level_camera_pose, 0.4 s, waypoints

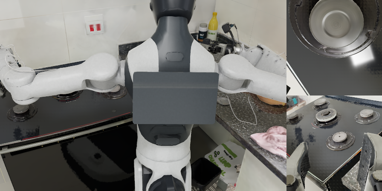R 280 540 1264, -93 -7 37, 35 19 92, 48. L -628 772 1179, -2 97 25, 100 1 5, 99. Camera 856, 0 55 84, 100 0 0
R570635566407493537535519592048 L343693545498597525600501505099

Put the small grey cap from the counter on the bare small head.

R570635566407493537535519592049 L343684546498596527600501505100
